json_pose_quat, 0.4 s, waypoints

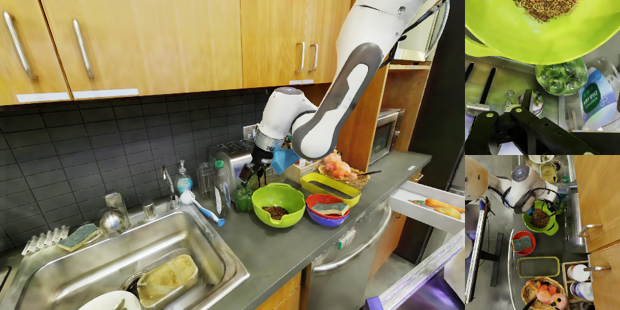R 513 272 298, 39 13 -91, -35 94 -1, 86. Camera -16 584 630, 85 -39 -35, -44 -90 -6
{"arm": {"position": [0.513, 0.272, 0.298], "rotation": [0.207, -0.177, 0.962, 0.032], "gripper": 0.086}}

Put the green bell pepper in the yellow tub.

{"arm": {"position": [0.557, 0.283, 0.195], "rotation": [0.189, -0.176, 0.966, 0.033], "gripper": 0.087}}
